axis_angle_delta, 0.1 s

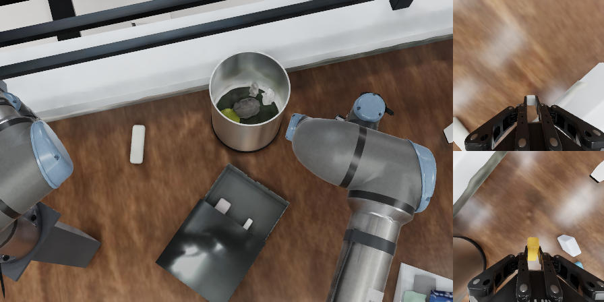R 715 -294 137, 9 -3 -100, -14 -99 2, 26. L 240 561 76, 0 0 -100, 4 100 0, 21. Camera 121 -185 1597, 24 13 -96, 49 -87 0

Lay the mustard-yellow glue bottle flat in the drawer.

right position: 0.3 0.1 0.3; rotation: 0.76 -0.38 0.52 0.1; gripper: 0.0
left position: 0.0 0.0 0.0; rotation: -0.81 0.29 -0.51 0.1; gripper: 0.0
